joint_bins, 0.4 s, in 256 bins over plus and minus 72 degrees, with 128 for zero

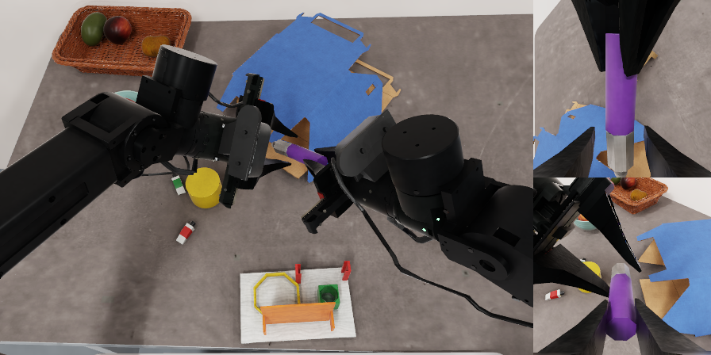R joints 46 68 58 -19 2 1, 284 -38 256, 63 59 -50, 68 -73 -1, 19. L joints -32 91 78 -32 31 80, 322 3 228, 23 -76 -61, -74 27 -62, 36. Camera -1 1 710, 50 5 -87, 0 -100 -5

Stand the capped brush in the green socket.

128 126 128 126 128 128 21 129 127 129 126 129 129 104
